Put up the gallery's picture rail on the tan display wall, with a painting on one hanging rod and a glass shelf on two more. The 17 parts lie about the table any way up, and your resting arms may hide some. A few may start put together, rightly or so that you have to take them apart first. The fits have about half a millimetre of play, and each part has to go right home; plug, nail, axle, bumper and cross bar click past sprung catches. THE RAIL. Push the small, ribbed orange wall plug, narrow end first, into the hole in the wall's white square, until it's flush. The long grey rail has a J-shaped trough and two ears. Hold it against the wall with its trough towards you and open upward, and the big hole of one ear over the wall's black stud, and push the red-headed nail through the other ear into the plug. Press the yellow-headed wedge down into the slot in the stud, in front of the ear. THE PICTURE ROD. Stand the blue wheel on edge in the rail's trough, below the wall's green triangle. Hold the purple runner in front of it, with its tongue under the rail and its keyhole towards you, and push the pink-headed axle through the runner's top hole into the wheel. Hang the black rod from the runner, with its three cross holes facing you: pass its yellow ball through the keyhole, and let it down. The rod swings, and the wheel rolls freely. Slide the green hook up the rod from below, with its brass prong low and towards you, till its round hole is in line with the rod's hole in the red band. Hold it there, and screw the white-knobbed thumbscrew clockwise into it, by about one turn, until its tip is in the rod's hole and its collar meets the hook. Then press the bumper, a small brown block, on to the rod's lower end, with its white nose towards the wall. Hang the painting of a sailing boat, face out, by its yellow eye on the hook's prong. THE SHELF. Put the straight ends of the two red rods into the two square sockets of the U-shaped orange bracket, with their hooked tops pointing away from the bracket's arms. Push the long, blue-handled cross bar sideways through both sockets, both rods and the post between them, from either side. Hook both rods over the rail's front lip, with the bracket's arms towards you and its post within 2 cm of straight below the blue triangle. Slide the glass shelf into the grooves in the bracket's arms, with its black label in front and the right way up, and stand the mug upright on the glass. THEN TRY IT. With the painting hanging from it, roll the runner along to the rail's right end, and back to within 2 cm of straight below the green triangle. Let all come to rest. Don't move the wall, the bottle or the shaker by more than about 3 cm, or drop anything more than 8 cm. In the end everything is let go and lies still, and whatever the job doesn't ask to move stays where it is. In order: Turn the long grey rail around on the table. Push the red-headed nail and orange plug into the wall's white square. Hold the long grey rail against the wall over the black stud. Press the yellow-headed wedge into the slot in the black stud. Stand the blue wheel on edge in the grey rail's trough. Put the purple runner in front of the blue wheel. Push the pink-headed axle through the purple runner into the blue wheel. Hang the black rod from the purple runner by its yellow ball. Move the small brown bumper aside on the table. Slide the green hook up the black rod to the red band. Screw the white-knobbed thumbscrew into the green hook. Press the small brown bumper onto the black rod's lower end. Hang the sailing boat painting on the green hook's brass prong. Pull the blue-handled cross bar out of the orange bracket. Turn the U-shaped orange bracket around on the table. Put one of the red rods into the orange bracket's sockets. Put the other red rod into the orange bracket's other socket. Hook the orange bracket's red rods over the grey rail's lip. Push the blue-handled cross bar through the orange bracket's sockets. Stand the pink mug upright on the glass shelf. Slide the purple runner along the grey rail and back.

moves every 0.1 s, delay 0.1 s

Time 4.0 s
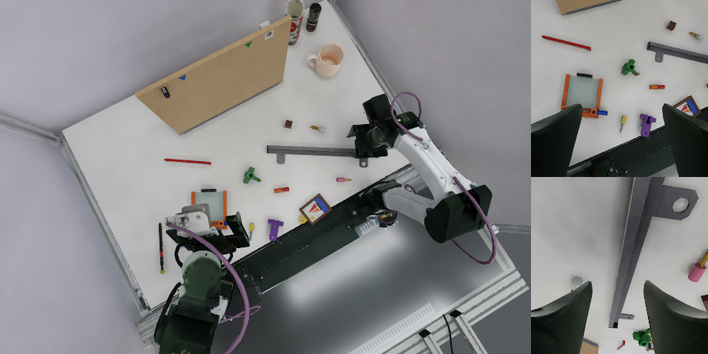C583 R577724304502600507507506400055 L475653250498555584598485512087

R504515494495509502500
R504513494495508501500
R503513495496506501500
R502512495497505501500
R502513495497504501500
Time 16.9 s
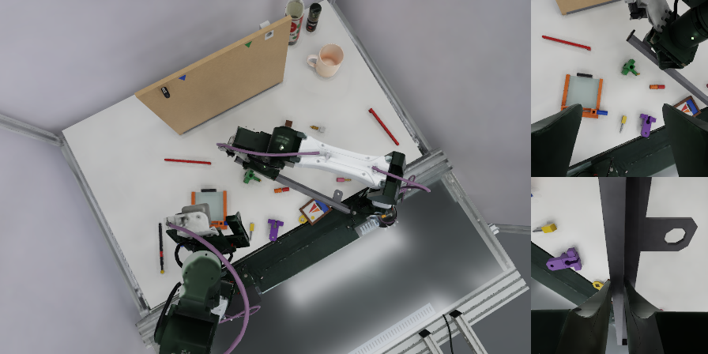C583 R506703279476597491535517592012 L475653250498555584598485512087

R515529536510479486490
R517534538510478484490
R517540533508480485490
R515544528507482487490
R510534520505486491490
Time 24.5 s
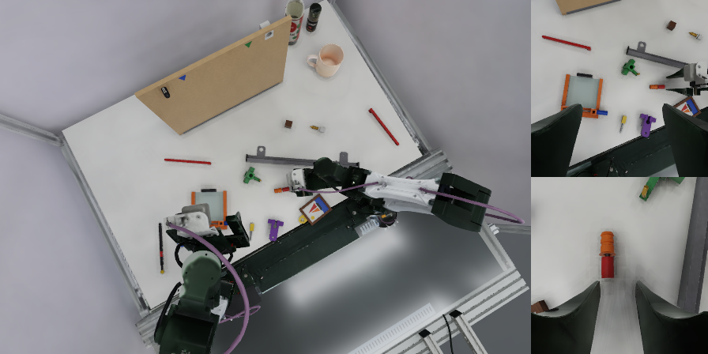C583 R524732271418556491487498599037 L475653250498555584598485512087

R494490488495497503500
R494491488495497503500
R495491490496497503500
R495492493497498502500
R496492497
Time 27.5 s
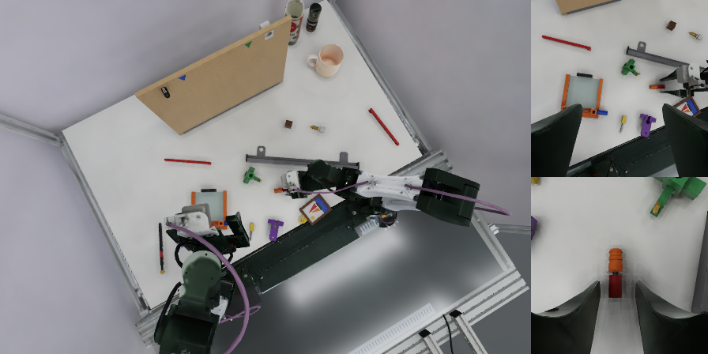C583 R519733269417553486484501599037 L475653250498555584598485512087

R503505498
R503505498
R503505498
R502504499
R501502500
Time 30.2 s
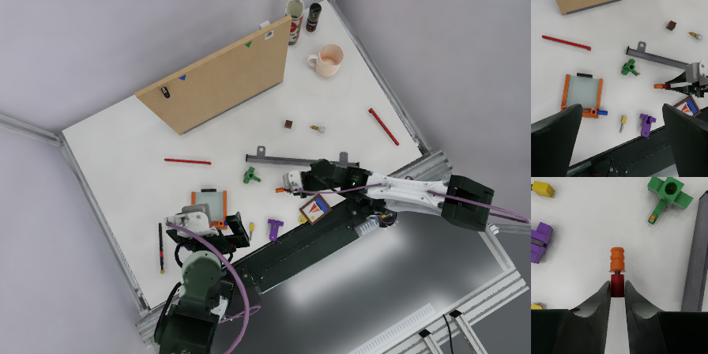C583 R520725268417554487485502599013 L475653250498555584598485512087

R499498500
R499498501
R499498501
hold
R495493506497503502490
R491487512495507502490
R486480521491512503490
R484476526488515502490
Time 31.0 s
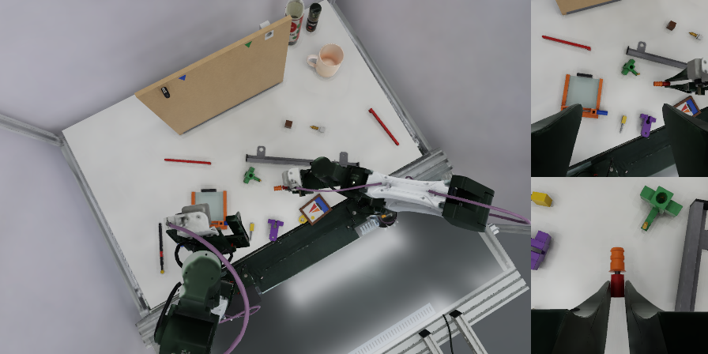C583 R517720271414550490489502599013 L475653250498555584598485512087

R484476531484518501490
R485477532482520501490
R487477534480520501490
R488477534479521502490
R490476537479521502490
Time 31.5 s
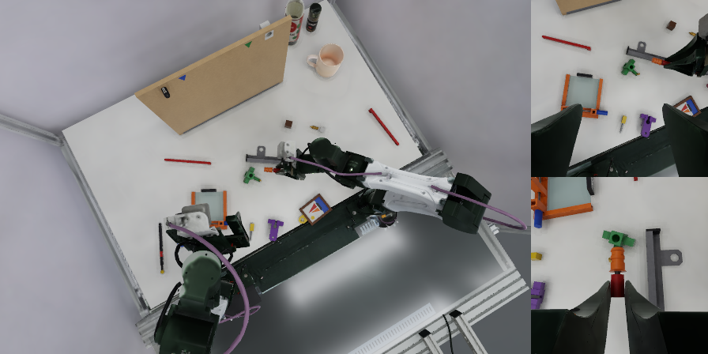C583 R511709284410544502510516598013 L475653250498555584598485512087

R491475537478521503490
R493475539479521504490
R494475540479521505490
R496474541479520505490
R497474543478520506490
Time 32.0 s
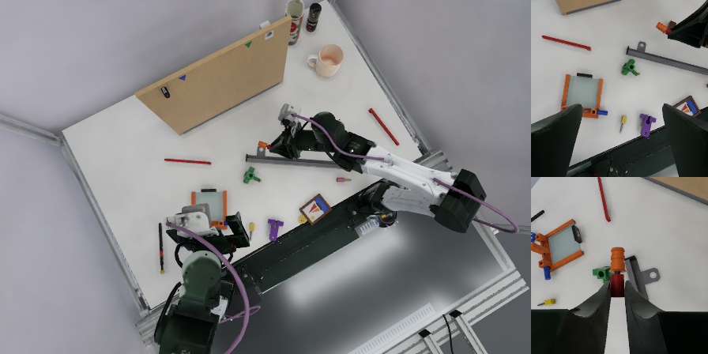C583 R506694301409538517533539586013 L475653250498555584598485512087

R499472544479520507490
R501473543479520508490
R504473543479520508490
R505472544479520509490
R508472546479520510490
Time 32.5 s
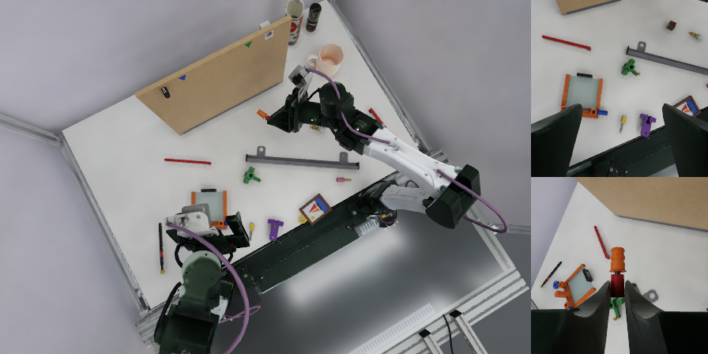C583 R506680317410532531544557569013 L475653250498555584598485512087

R510472547479520510490
R512472547479519511490
R514471547480519512490
R514474545481518512490
R513478544482516511490
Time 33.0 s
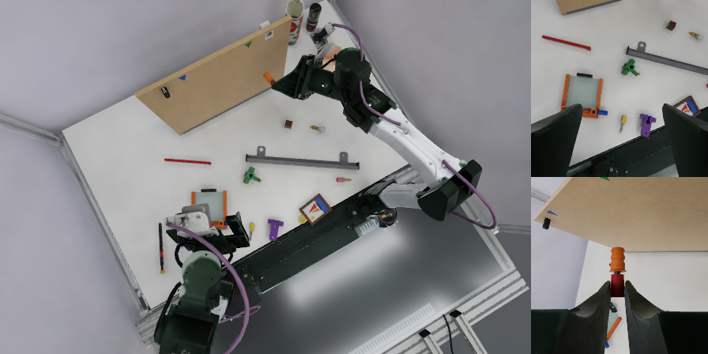C583 R511663336415525547546577543013 L475653250498555584598485512087

R508486536485512508490
R504495528488509506490
R502502520490507503490
R501504516492505502490
R501503514494504502490
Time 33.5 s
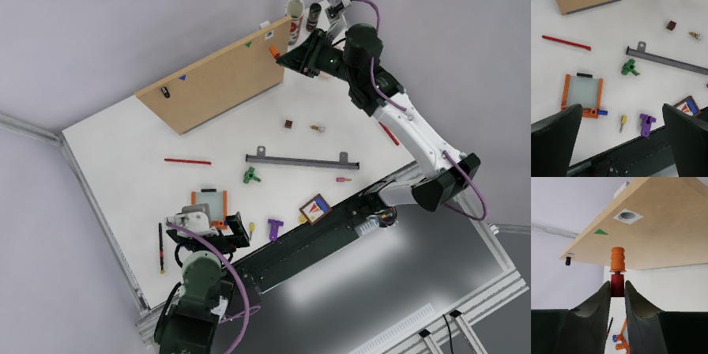C583 R512657346418523553543585530013 L475653250498555584598485512087

R501504514496504501490
R499505514496503501490
R498505515497503500490
R498506515497503500490
R499507512497503500490
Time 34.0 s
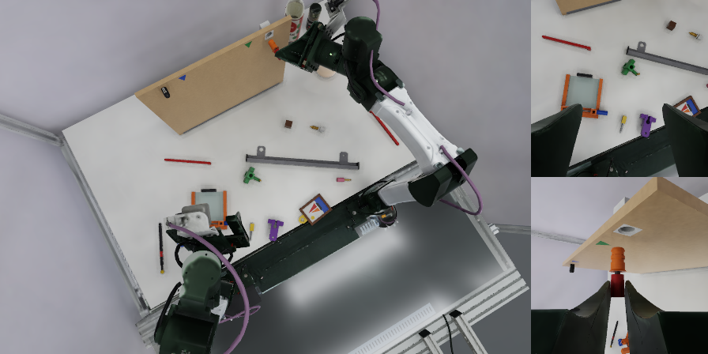C583 R511656349419523554542586527013 L475653250498555584598485512087

R501507509498502500490
R501506507498502500490
R501506507
R501506507498502499490
R501506507
R501505506
R501504504
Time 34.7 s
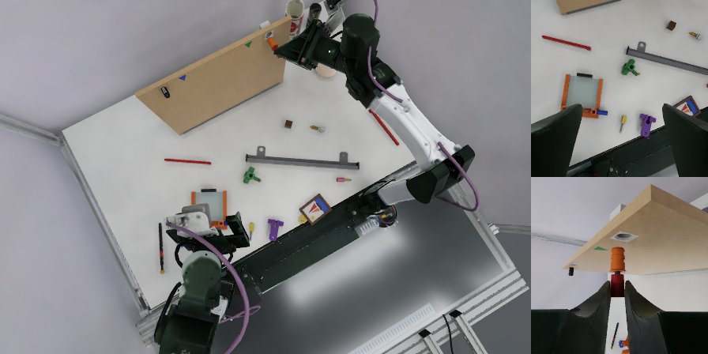C583 R511657351419524554543587526013 L475653250498555584598485512087

R501502502
hold
hold
hold
hold
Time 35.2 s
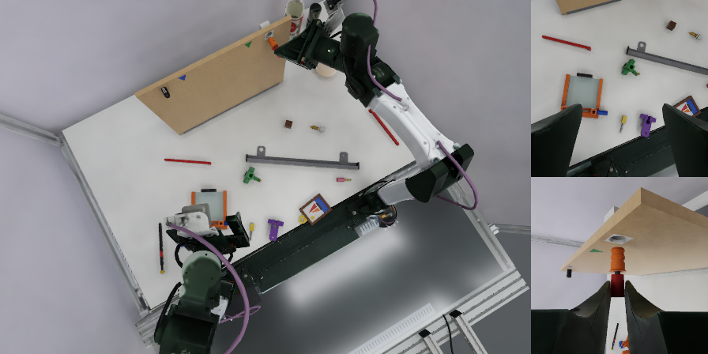C583 R512658352420525554543587524013 L475653250498555584598485512087

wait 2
R500500501
R500500503500501500490
R500500505
R500501506500502500490
R500501504
R500501502
hold
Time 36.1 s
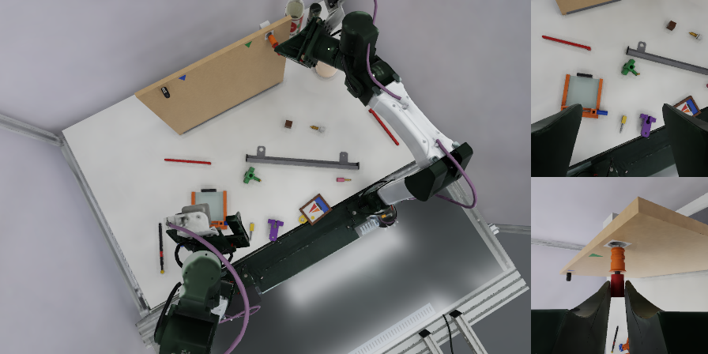C583 R512658353421525556544587524013 L475653250498555584598485512087

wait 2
R499500500
R500500501
R500500501
R500500502
R499499502
R499499502
R499499502
R500500502
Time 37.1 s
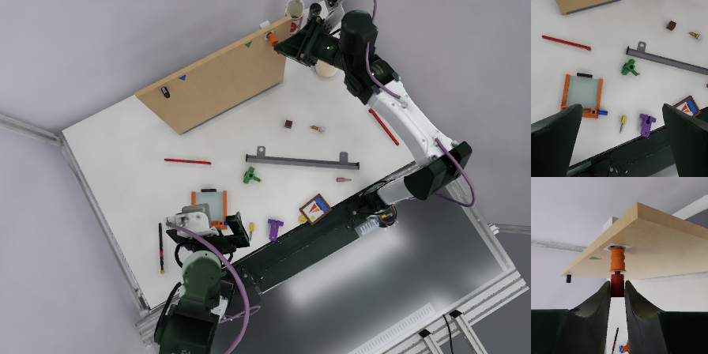C583 R511658354421525556544587524013 L475653250498555584598485512087

R499500503
R499501503
R498501503
R498501503
R497500503
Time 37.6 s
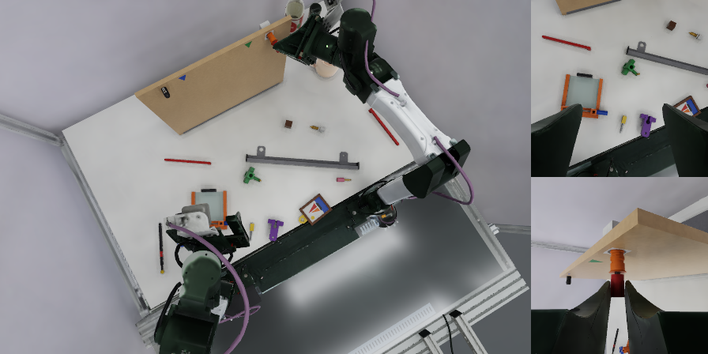C583 R511658355421525556544587524013 L475653250498555584598485512087

R497500503
R498500502
hold
hold
hold
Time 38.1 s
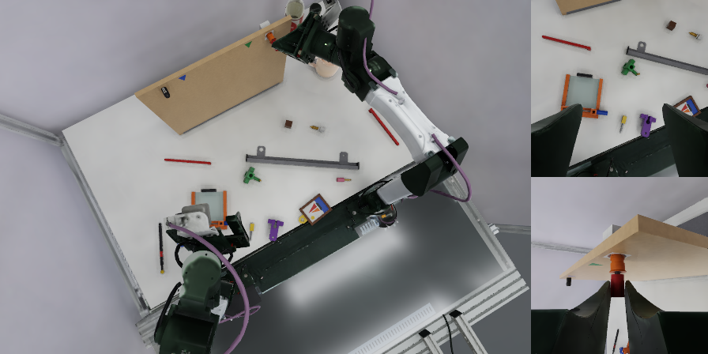C583 R510658356421525556544587524013 L475653250498555584598485512087

R499500501
R498500502
R498500504
R497500504
R497500505
R497500505
R498500506
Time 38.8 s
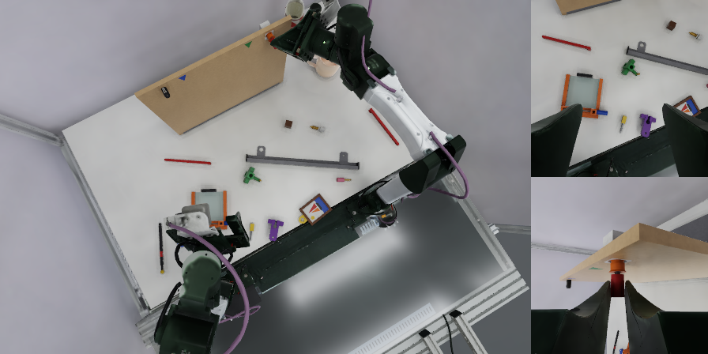C583 R509658357421524556544587524013 L475653250498555584598485512087

R499500506499501500490
R499501505
R500501505
R500500505
R499500505
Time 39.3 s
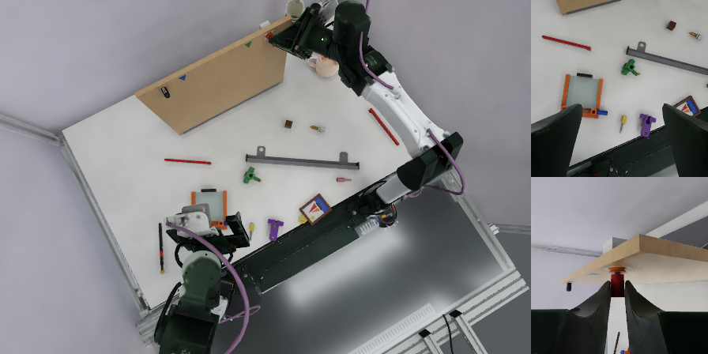C583 R508658359421525556544587523013 L475653250498555584598485512087

R499500506
R499500505
R500500504
R501500503
R501500503
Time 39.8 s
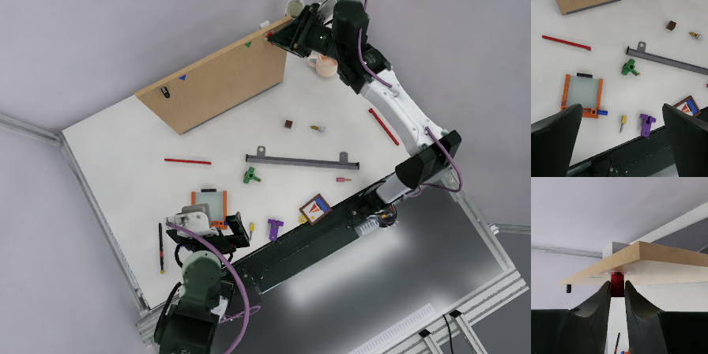C583 R508658360421525556544587522013 L475653250498555584598485512087

R501500503
R501500503
R501500502
R501500502
R501500502
R501500502
R501500502
R501500502
R500500502
hold
R500500501
R500500500
R499500498500500500490
R498501497500499500490
R498501496
R498501495499498500490
R498501494
R498501492
R498501491
R498502491498497500490
R498502490498497500490
R498502488498497500490
R499502487498497499490
R499502486498496499490
R499502486498496499490
R499502485498496500490
R500502484498496499490
R500502484498496499490
R500503484498497499490
R500503485498497499490
R500503485498497499490
R500502484498496499490
R500502484498496499490
R500502485498497499490
R500502487498497499490
R500503490498497499490
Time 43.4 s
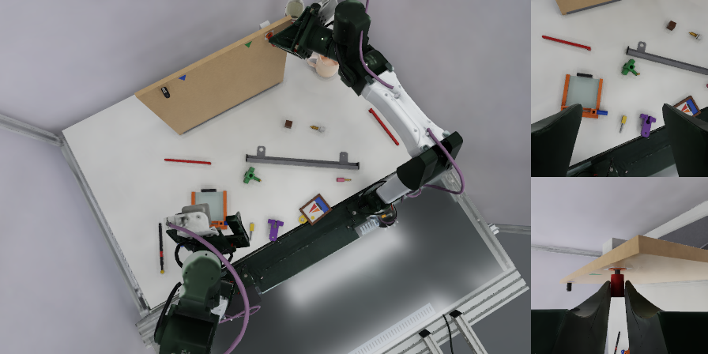C583 R508658358421525556544587522013 L475653250498555584598485512087

R499502493498498499490
R498503495
R498502496
R498502496
R498502497
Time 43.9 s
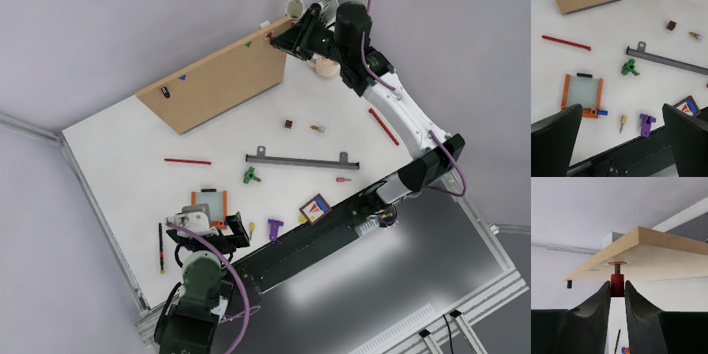C583 R509658357421526555544587522013 L475653250498555584598485512087

R498502497
R498502497
R498502497
R498502497
R498502497
R498502498
R498502498
R498502498
R498502498
R498502498
R498502498
R498502498
R498502498
R498502498
R498502498
R499502499
R499502499
R499502499
R500501500
R502501501501501500490
R504500502
R505500503502503501490
R507500502503503501490
R508500501503504501490
R509500500503504501490
R509500500503504501490
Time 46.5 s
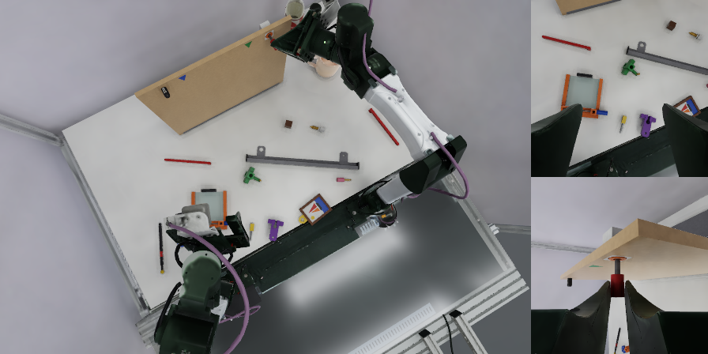C583 R510658356421526555544587522013 L475653250498555584598485512087

R510500499503504501490
R510499497503504501490
R512494500505506501490
R517482506509509503490
R519473510511510505490
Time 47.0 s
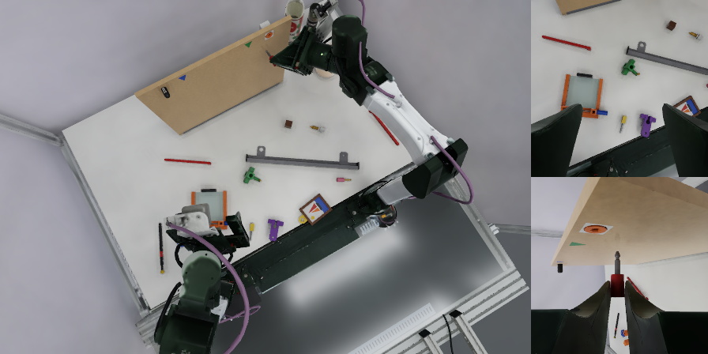C583 R509665348419533548546587518013 L475653250498555584598485512087

R517472513512510505490
R516474515511510505490
R516478515511510504490
R516480514510510504490
R515478516511510504490
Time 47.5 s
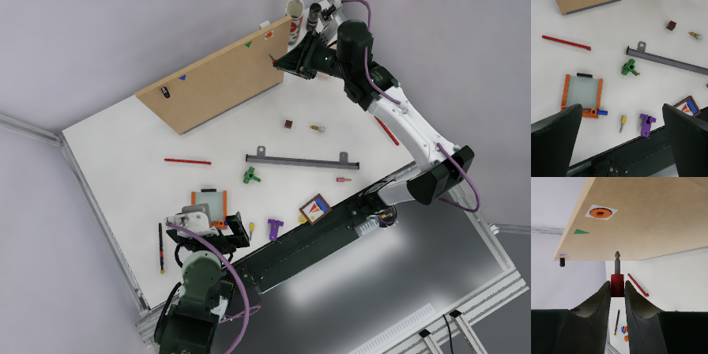C583 R511664345418532548545587518013 L475653250498555584598485512087

R514476518511510504490
R512477520511510504490
R512479520511510504490
R512479521511510504490
R512479521511510504490
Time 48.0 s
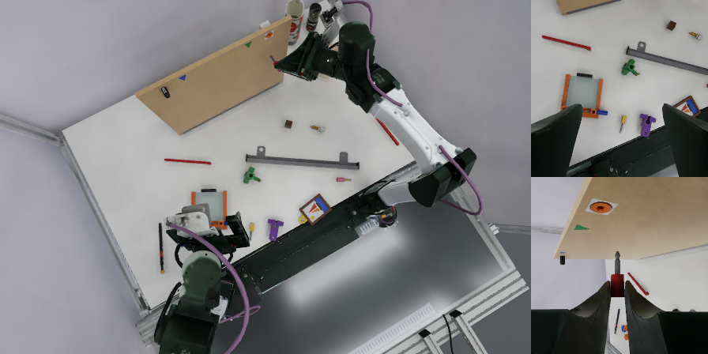C583 R512663344418532548545587519013 L475653250498555584598485512087

R511478521511510504490
R509479519510509504490
R507483517509508504490
R505488514506506503490
R502494510504503502490
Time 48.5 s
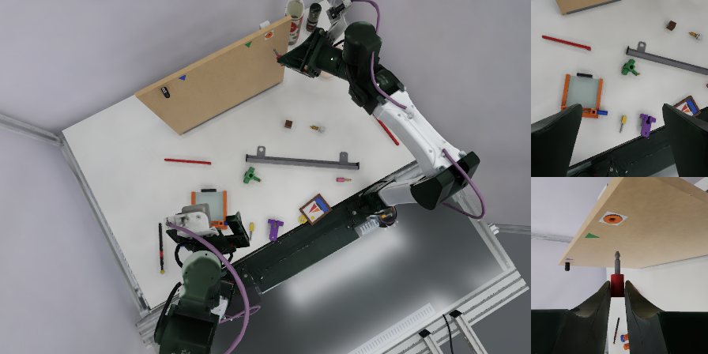C583 R514659348421526556544587522013 L475653250498555584598485512087

R500496505
R498499502
R498501500
R498502499
R498503499
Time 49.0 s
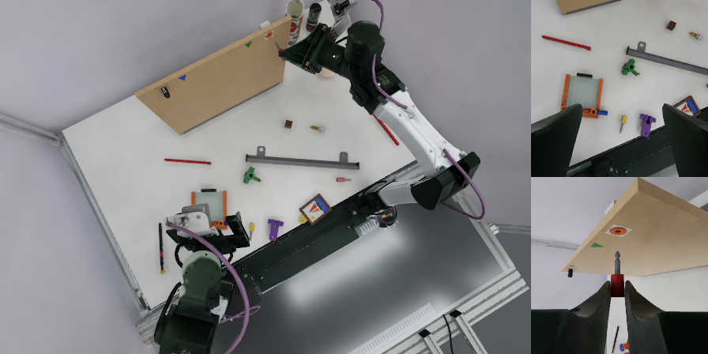C583 R514657349422523558543587524013 L475653250498555584598485512087

R498503499
R498503499
R498503499
R499503500
R499503500
R499503500
R509503491 L505504506497498497468
R519503483 L509507513495497494468
R528503474 L515512521491494489476
R534495468500498500490 L519515527489492486500
R535488465502497501490 L523519530486490483500
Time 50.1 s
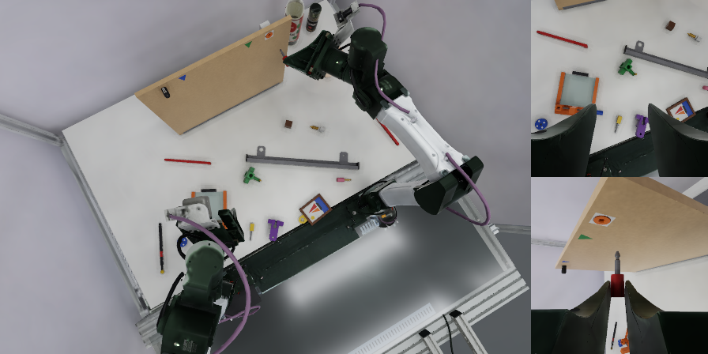C583 R519661346423526558545587521013 L477655254498559581597481517055

R534491463501496500490 L525521529486488482500
R523499472499497499490 L520512517490491485500
R512505481498497498490 L520512515491490485500
R504508490497497498490 L521514516490489485500
R502511493497498498490 L517511514491490487500
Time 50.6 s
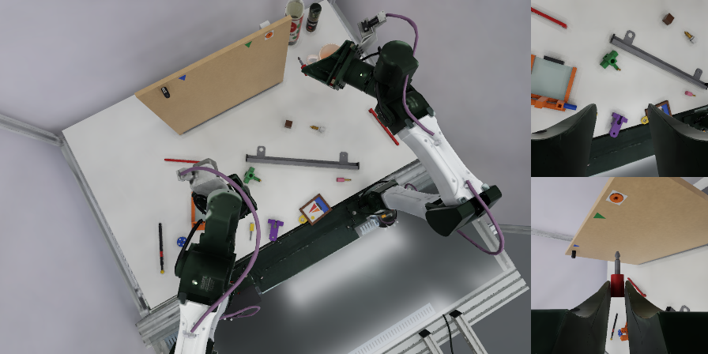C583 R528655337421522558543587525013 L484664265499572570590470532055

R502510494497498498490 L520519517488489487500
R502509494497499499490 L520522517487488487500
R502506495 L517515513490490489500
R502503496 L518520515489488489500
R502498497 L519523514487487488500
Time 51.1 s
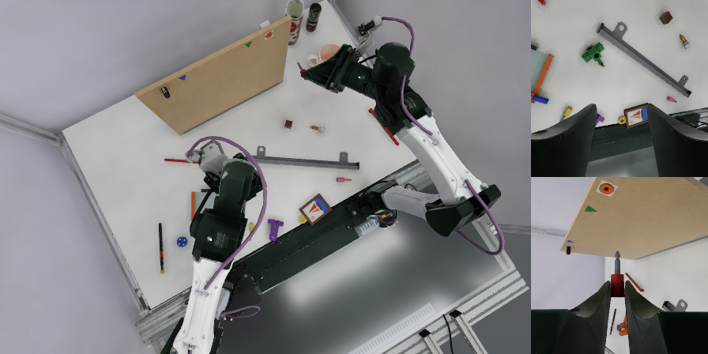C583 R528658336421525556544587523013 L491672273500580560580465548055

R502496498 L517517512490488490500
R501496499 L518523513488487490500
R500498500 L518527512487486490500
L516520510489488491500
L516525511487486491500
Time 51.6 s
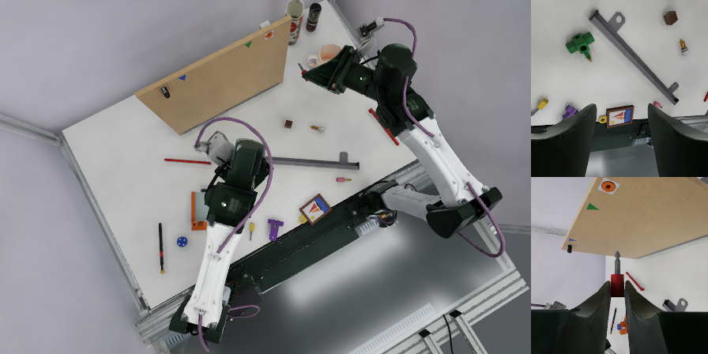C583 R529657335421525556544587524013 L497683282501588548567464565055

L517528510486485491500
L515522508488487492500
L516529507487485493500
L516531506486484493500
L514525505488486494500
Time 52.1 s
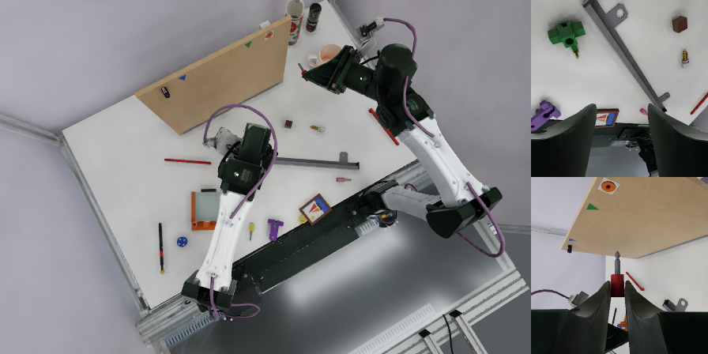C583 R529657335421525556544587524013 L501693287501593537554468578055

L514530505487485495500
L513533504485483495500
L512527502487485496500
L513533501486484496500
L512536499485483497500
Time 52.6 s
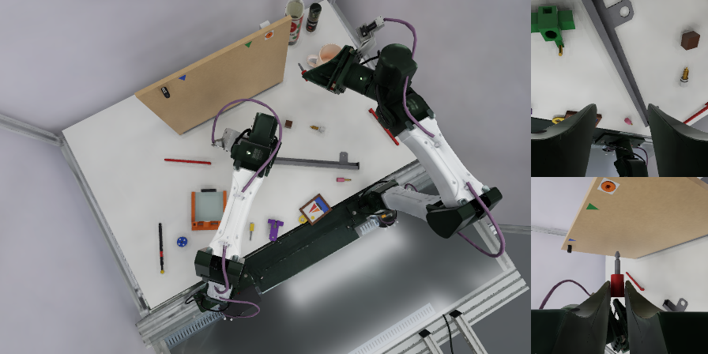C583 R529657335421525556544587524013 L506705292501597525538477589055

L511529499487485497500
L510534498486484497500
L509534496486485498500
L508529495487486498500
L507527494488488499500
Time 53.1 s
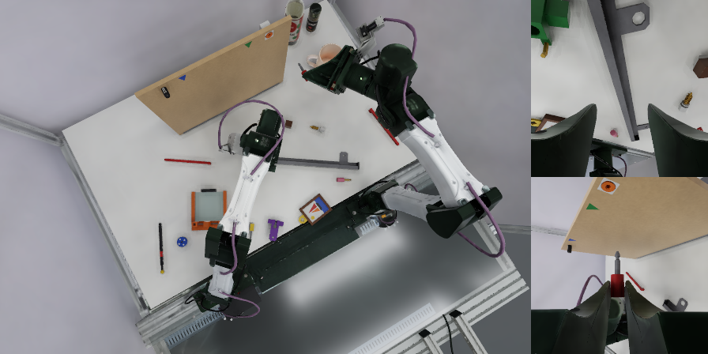C583 R529657335421525556544587524013 L510719295500599513522487597055

L506523492490490499500
L505518492491492500500
L504516492492493500500
L503513492493495500500
L502511491494496500500
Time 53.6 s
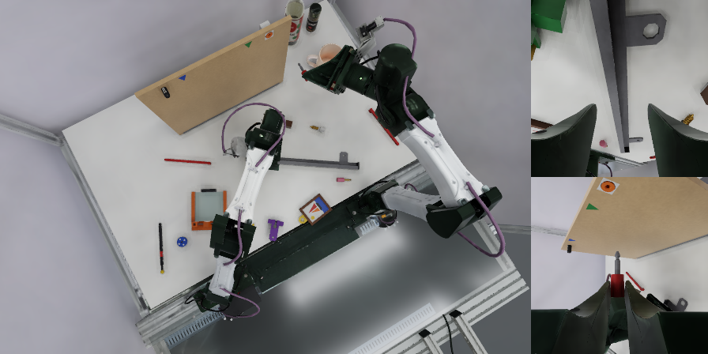C583 R529658335421525556544587523013 L511728296500600506511494599055

L502510492495497500500
L502512492494497500500
L502515490494498500500
L501517489493498501500
L501515488493498501500
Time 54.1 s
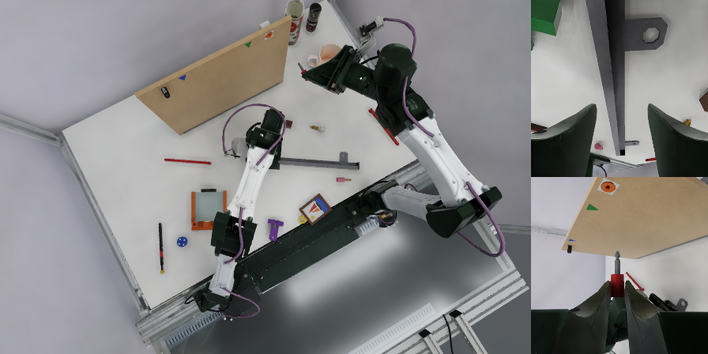C583 R529657336421525556544587524013 L512729297500600506509494599055

L500512487493498501500
L500511487493499501500
L499510487493499501500
L499509486493499501500
L499509486493499501500
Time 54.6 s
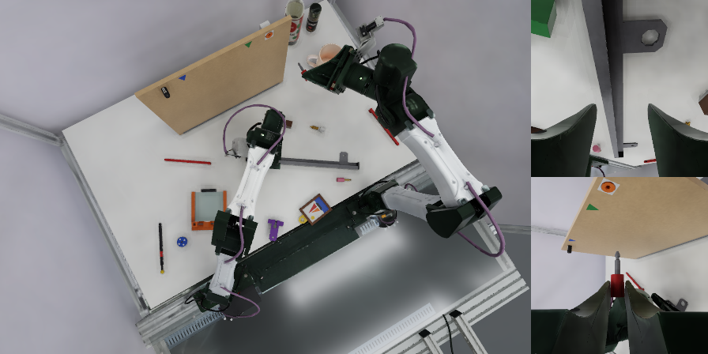C583 R529657336421524556544587524013 L512730297500600506508494599055

L499508487494499501500
L499506489495500501500
L499504492496500500500
L499501495
L499500497
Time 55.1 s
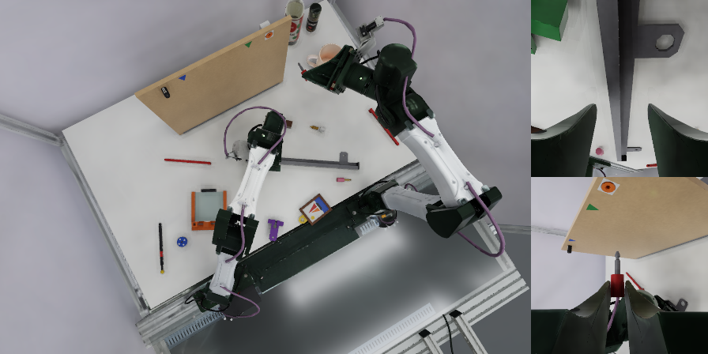C583 R529657336421524556544587524013 L512733294500600502508498600055

hold
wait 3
L500500500
L500501498
L500502498
L500501500
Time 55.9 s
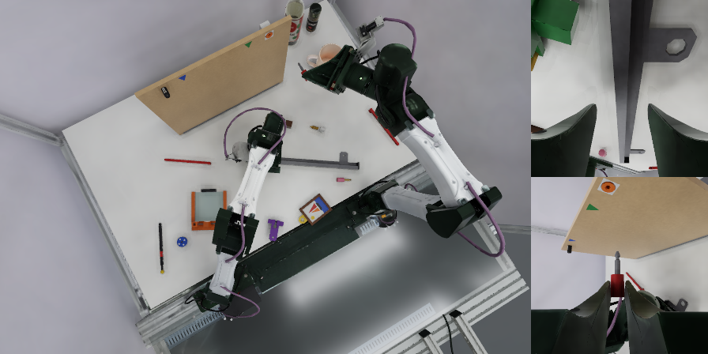C583 R529657336421524556544587524013 L512734292499600499508501600055

L501499504503500499500
L501498506504500498500
L501497507504500498500
L502498507504500498500
L502496507504501499500
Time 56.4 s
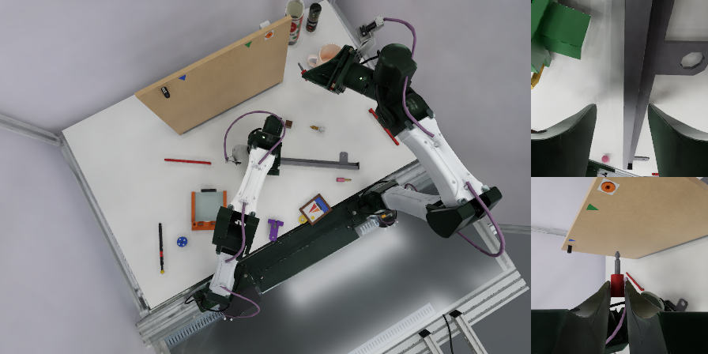C583 R529657336421524556544587524013 L511737291499600497508503600055

L502496506504501499500
L502496505504501499500
L501495505504501499500
L501495506504501499500
L501495506503501499500
L502496505503500499500
L501495504
